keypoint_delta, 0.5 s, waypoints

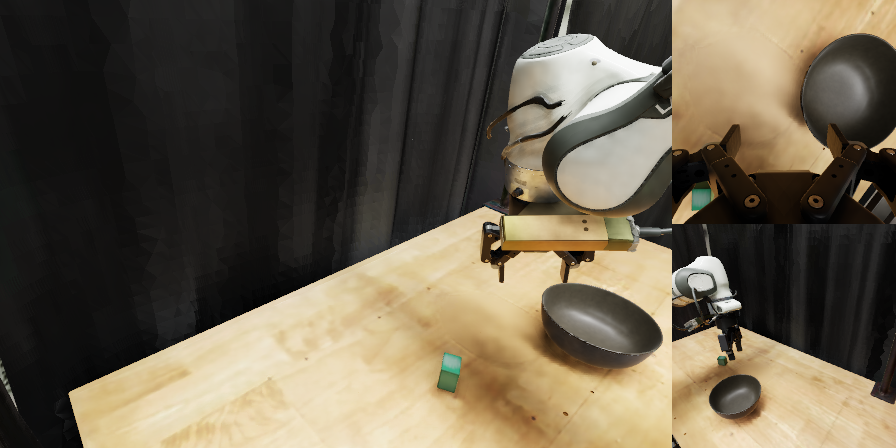R 317 356 511, 24 96 13, 95 -21 -24, 84. Camera 484, 2 47 88, 100 -5 0

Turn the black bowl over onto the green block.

R522503524495506462505497473
